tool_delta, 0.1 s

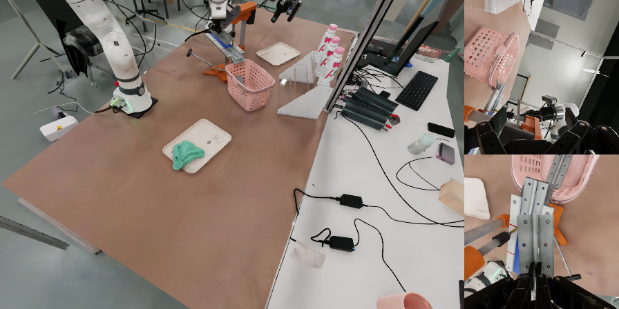R -42 535 1192, 1 89 46, -65 36 -67, 7. L 283 505 1376, -42 0 -91, 31 -94 -14, 88. Camera 858, 4 81 58, 100 -5 0

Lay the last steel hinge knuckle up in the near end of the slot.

R473492515492507504493 L500500500
